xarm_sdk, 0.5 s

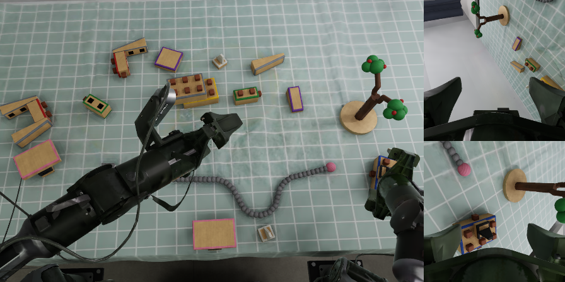R 217 -390 126, 61 -22 -76, 70 -28 65, 91. L 241 -29 299, 56 -70 -45, -10 48 -87, 100. Camera 3 -12 856, 38 -1 -93, -3 -100 0
right.set_servo_cartesian([216.6, -390.4, 125.7, 139.3, -1.0, 68.9])
right.set_gripper_position(772)
left.set_servo_cartesian([241.1, -29.3, 298.8, -117.6, 11.4, -147.3])
left.set_gripper_position(850)

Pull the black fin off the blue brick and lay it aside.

right.set_servo_cartesian([210.9, -405.9, 111.0, 146.1, -14.6, 48.7])
right.set_gripper_position(763)
left.set_servo_cartesian([240.3, -32.9, 301.5, -116.8, 11.5, -147.7])
